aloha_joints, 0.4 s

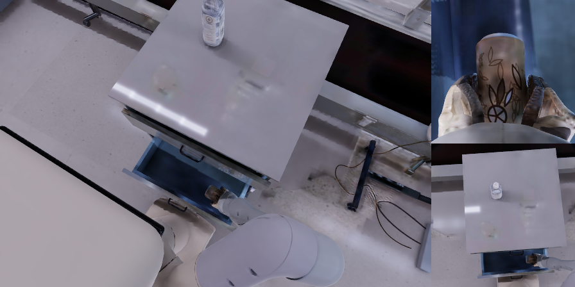R joints -22 44 41 137 28 -4 -106, 265 -113 -447, 10 45 -89, 100 -5 8, 61. Camera 192 -141 657, 25 14 -96, 50 -87 0
[-0.376, 0.769, 0.707, 2.391, 0.481, -0.068, -1.847, 0.37]

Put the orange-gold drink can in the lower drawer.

[-0.370, 0.798, 0.699, 2.381, 0.470, -0.085, -1.856, 0.16]
